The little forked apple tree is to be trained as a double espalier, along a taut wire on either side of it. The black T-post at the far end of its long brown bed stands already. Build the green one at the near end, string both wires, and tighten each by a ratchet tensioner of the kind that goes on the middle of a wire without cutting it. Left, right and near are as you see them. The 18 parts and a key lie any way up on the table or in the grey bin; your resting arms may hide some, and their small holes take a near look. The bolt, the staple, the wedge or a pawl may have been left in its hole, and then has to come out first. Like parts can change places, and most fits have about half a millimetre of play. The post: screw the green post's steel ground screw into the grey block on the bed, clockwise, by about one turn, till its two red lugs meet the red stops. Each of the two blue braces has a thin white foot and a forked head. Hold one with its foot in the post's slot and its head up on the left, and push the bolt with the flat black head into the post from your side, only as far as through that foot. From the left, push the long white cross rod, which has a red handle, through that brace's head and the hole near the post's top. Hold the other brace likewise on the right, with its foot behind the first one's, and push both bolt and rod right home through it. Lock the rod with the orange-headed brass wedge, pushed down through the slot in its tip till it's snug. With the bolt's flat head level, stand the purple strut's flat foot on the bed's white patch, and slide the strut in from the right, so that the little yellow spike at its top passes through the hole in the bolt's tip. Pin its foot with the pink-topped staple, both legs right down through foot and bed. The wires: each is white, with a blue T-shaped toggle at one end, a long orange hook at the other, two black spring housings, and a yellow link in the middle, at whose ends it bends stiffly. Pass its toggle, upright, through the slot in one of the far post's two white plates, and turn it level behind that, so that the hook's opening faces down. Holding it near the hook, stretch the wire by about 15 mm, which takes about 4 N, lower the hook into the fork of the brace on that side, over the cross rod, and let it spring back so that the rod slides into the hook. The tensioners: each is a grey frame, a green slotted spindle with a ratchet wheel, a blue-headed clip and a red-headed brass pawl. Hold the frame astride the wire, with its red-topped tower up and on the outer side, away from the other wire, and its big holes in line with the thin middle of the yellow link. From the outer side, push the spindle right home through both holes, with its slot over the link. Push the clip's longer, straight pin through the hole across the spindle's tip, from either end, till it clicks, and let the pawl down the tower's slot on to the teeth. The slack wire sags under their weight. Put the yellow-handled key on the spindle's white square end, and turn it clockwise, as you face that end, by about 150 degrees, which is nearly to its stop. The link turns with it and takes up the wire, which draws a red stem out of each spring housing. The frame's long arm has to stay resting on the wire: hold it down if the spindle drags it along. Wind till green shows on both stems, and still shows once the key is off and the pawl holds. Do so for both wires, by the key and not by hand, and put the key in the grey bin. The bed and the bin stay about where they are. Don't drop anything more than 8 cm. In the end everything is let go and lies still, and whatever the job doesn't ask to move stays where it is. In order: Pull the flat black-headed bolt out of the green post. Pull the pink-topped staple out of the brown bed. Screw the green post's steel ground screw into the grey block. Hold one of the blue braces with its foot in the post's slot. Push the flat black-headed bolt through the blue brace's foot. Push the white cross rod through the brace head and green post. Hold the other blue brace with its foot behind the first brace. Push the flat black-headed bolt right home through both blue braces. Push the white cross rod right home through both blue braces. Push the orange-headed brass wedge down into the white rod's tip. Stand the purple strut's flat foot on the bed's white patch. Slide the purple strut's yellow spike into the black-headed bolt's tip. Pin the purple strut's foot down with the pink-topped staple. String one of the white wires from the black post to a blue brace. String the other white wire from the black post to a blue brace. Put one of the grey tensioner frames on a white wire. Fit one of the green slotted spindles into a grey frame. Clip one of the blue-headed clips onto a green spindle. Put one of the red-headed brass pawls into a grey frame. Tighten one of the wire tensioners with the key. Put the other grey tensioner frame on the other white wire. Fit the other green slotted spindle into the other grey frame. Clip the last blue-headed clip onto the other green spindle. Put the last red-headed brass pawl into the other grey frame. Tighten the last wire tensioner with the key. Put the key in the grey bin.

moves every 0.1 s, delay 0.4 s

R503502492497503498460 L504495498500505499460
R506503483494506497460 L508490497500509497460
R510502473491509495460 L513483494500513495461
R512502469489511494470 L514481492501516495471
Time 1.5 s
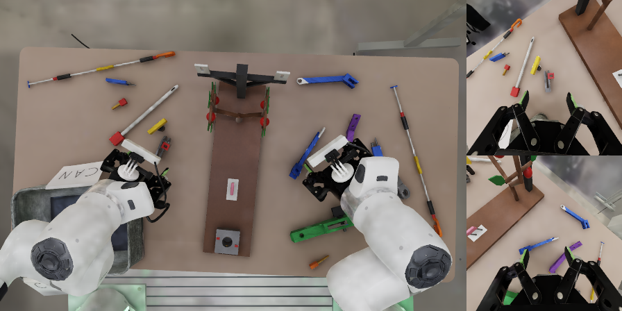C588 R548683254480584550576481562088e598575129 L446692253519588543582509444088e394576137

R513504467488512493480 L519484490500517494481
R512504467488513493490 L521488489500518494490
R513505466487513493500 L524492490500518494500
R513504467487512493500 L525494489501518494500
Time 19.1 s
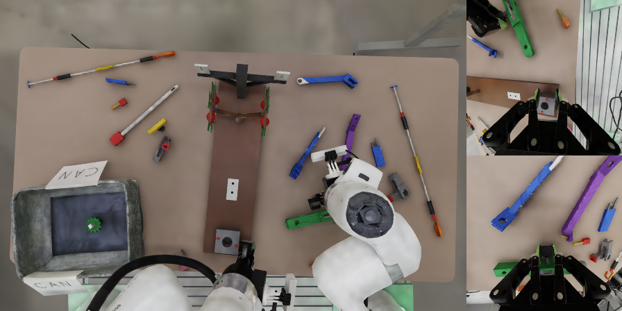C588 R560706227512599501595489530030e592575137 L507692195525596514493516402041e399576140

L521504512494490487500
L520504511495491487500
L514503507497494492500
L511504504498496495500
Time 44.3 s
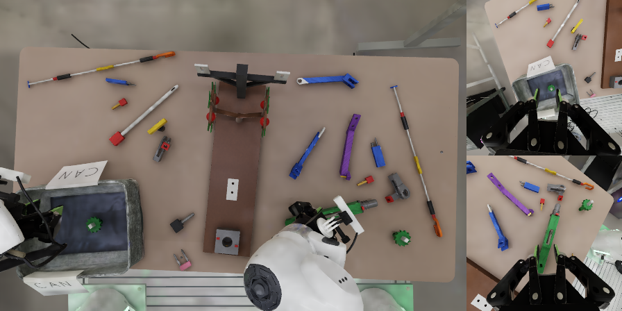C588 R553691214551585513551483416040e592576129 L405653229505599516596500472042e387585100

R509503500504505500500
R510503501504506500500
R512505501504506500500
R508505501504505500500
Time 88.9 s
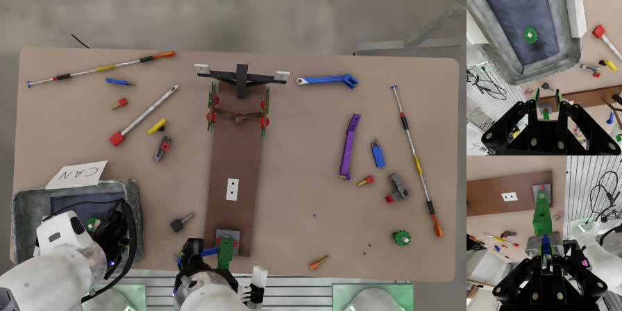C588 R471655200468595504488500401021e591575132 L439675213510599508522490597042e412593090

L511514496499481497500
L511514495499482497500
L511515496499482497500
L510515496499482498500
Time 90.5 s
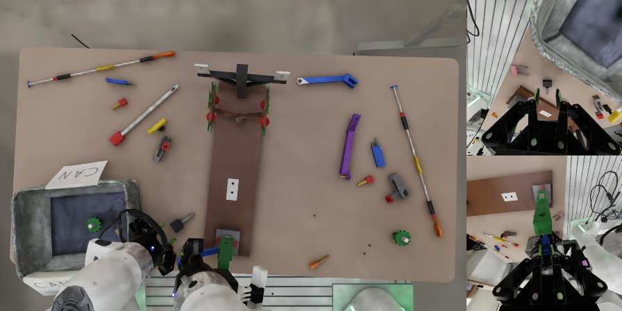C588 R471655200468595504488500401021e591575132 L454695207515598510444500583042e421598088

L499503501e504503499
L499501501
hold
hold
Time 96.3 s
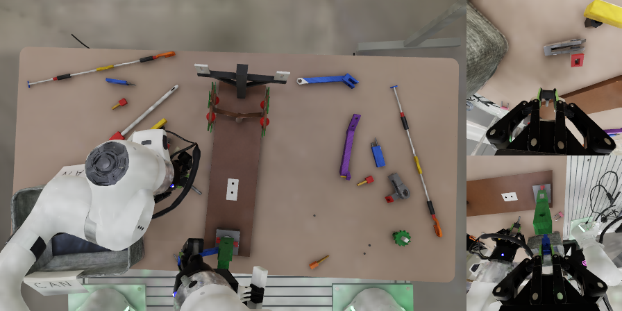C588 R471655200468595504488500401021e591575132 L463702240514598488565500576029e404579156

L501506500
L500507500
L501509500
L500510501
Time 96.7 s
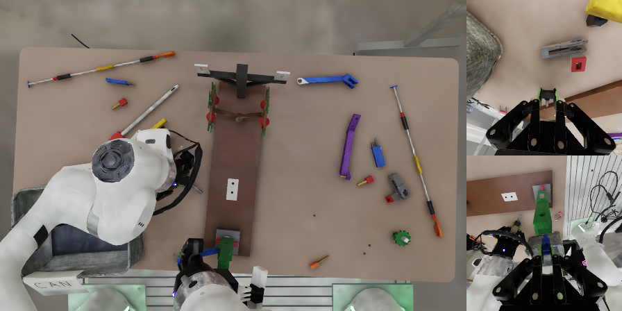C588 R471655200468595504488500401021e591575132 L463705240514598488565500576029e402579160

L501506501
L501503500
hold
hold
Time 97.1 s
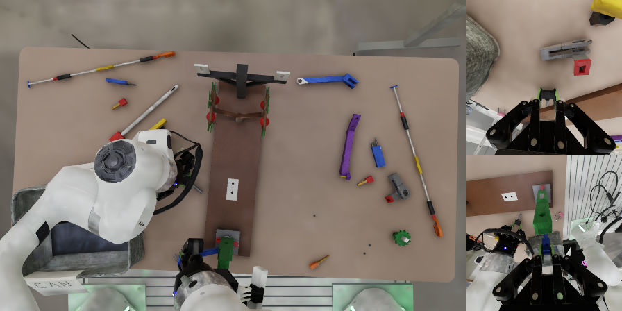C588 R471655200468595504488500401021e591575132 L463708240514598488565500576029e400580163

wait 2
L500501500500500500515
L500501500500500500515
L500501500500500500515
L500500500500500500509
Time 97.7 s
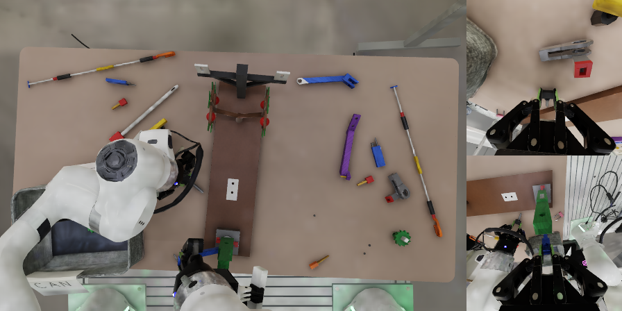C588 R471655200468595504488500401021e591575132 L463708240514598488565500576029e400580164

hold
hold
hold
hold
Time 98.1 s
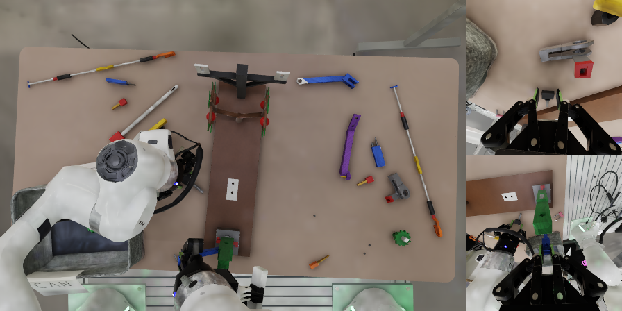C588 R471655200468595504488500401021e591575132 L463708240514598488565500576044e400580163

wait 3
L499493501
L498485501
L496477502
L496475501
L498485500
L499496499
L500503499
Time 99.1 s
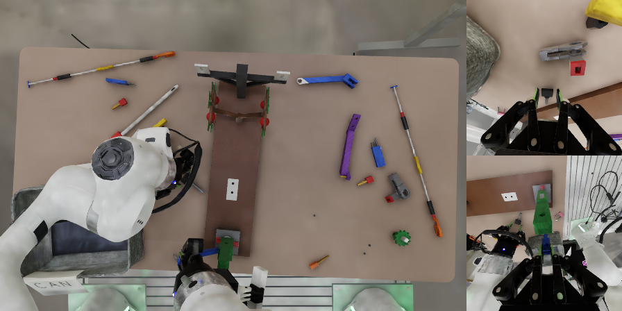C588 R471655200468595504488500401021e591575132 L462702241514598488565500576044e402579159

hold
hold
hold
hold
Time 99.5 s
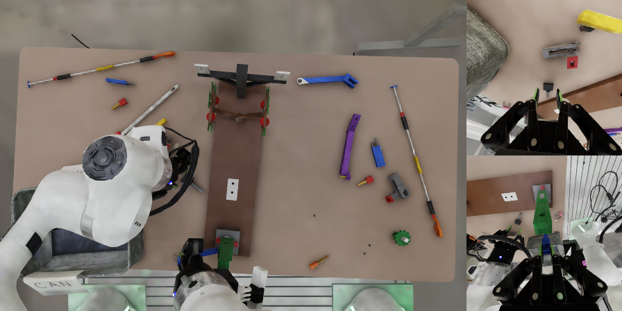C588 R471655200468595504488500401021e591575132 L462699241514598487565501576044e405578155

L499496501
L498492501500501500500
L499490501500508498500
L499492499500515496500
L499496499500517494500
L499497500501517494500
L500496500501517494500
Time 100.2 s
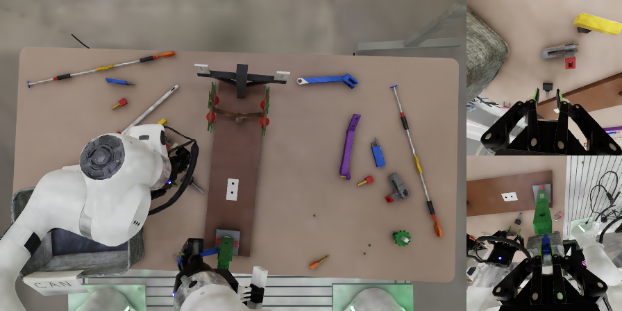C588 R471655200468595504488500401021e591575132 L462697242514598487569500572044e405578155

L500495500500517494500
L500495500500518493500
L500496501501518493500
L500497500501517494500
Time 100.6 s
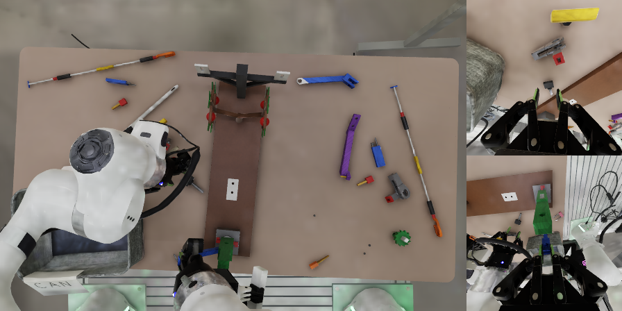C588 R471655200468595504488500401021e591575132 L461696242518597485585493552044e405578155

L499496500501517494500
L500495501501517493500
L499496501502517493500
L500496500502517493500
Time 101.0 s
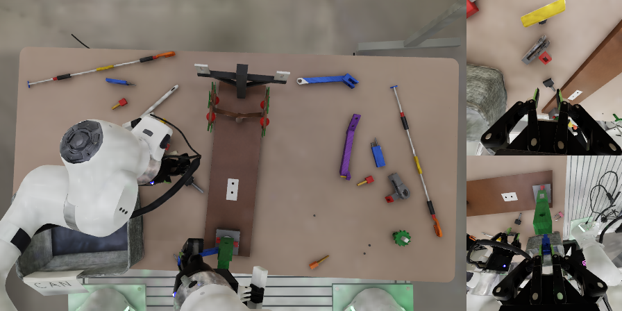C588 R471655200468595504488500401021e591575132 L461695242522596481595484527044e403578157

L500496500502517493500
L499496501502516492500
L499496501502516492500
L499496500502517492500
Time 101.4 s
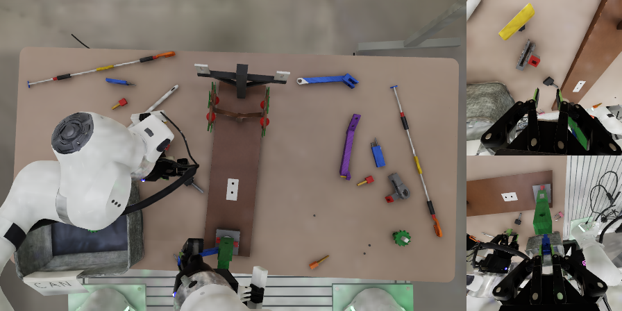C588 R471655200468595504488500401021e591575132 L461694242525594478597475501044e402579158

L500495501502517493500
L499496501503516492500
L498497501503516492500
L498497500503516492500
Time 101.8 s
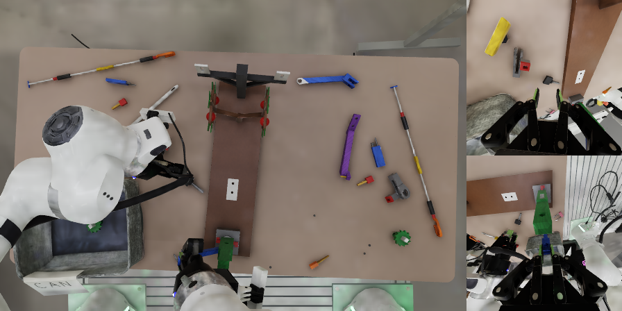C588 R471655200468595504488500401021e591575132 L460692243529592473589464473044e400579160

L499497501503517492500
L499498502504517492500
L498499502504516492500
L498499501504516492500
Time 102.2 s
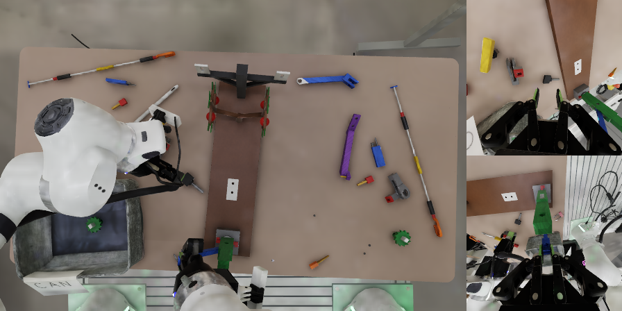C588 R471655200468595504488500401021e591575132 L459691243532590471577457453044e398580162

L498499501504516492500
L498500502504516492500
L498501502504516492500
L498501501505515491500e498502506
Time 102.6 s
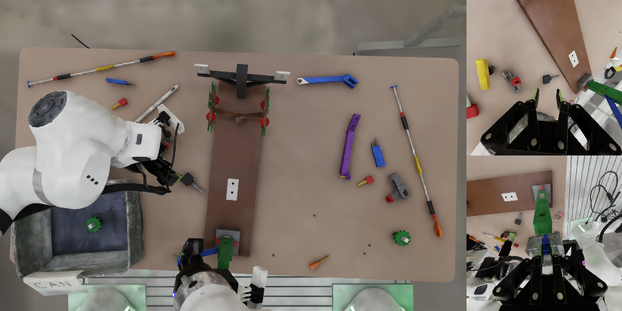C588 R471655200468595504488500401021e591575132 L459691244535588468557452433044e395581165

L498501501505515491500e500502504
L500501500505515491500
L500502500505516492500
L499502501505515491500
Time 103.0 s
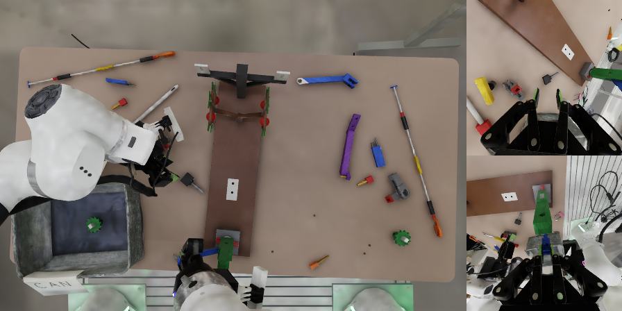C588 R471655200468595504488500401021e591575132 L458692245539585464530452418044e392582168

L498502501506515491500
L499501501506515491500
L500502500506515491500
L500502501506515491500
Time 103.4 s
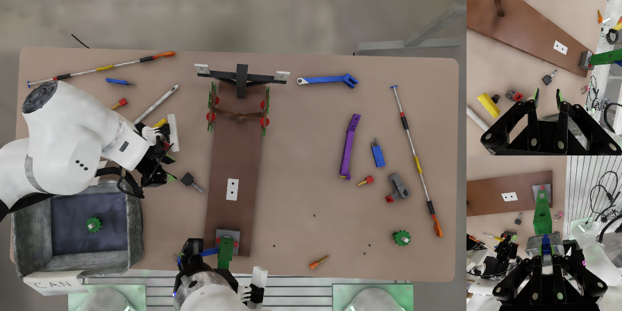C588 R471655200468595504488500401021e591575132 L457693245541583462507456411044e391583170

L498502501506515491500
L499502501507515491500
L500503500507514491500
L500503500507514491500
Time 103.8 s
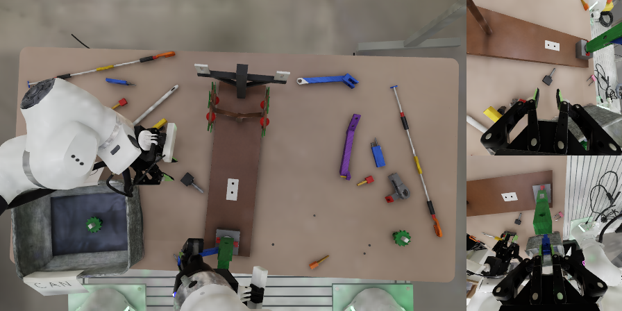C588 R471655200468595504488500401021e591575132 L457694246544581460477467408044e387584173

L500503499507514491500
L501503499507514491500
L500503500508514491500
L502506499507512492500
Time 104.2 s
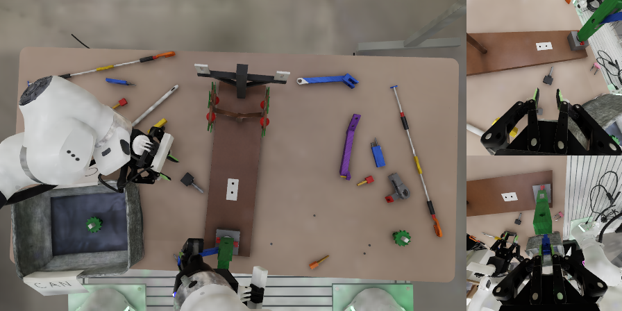C588 R471655200468595504488500401021e591575132 L457695246545579459457479412044e384586175

L503507497505509493500
L503506497503506495500
L503505498502503498500e502500501
L503505498e505499500
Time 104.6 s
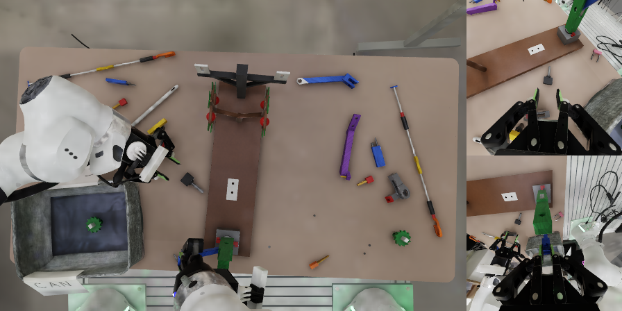C588 R471655200468595504488500401021e591575132 L457696246547577458438495422044e380588177

L505506496
L504505496
L501503498
hold
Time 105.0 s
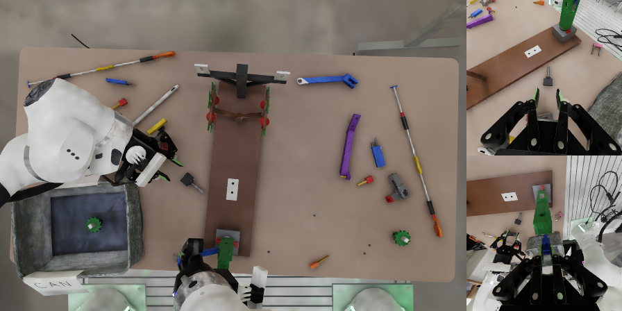C588 R471655200468595504488500401021e591575132 L459699245548576457433500425044e379589179

hold
hold
L504506497499499501500
L508512493
